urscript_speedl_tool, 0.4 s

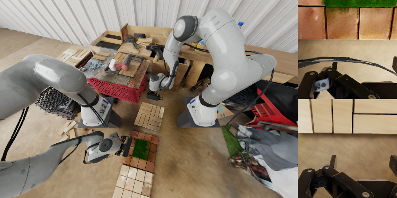R 49 859 473, 0 100 -3, -96 0 29, 88. L -232 873 -4, 3 100 -1, -23 0 -97, 88. Camera 987, 0 88 48, 100 0 0

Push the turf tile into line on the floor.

speedl(in_tool([0.017, 0.007, 0.017, 0.00, 0.01, 0.01]), a=5) # right
rq_move(0) # right
speedl(in_tool([0.000, -0.001, -0.001, 0.00, 0.00, 0.00]), a=5) # left
rq_move(0) # left
